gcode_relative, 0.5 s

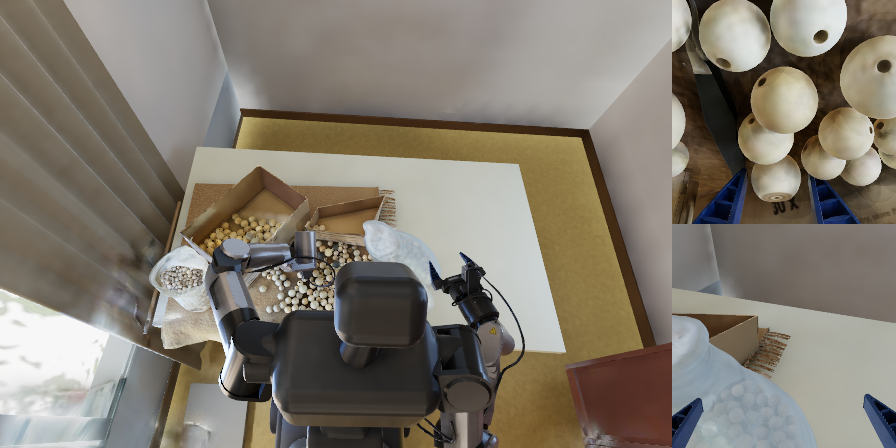R 334 -305 236, 92 29 -28, 31 -95 2, 101. L 467 203 24, 43 22 -88, -40 92 3, 37. Camera -102 42 1315, 46 0 -89, 2 -100 1

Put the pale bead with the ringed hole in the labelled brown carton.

T2 G91 G1 X-0.2 Y0.1 Z0.6 A0.0 B-0.1 C0.0 S22.6
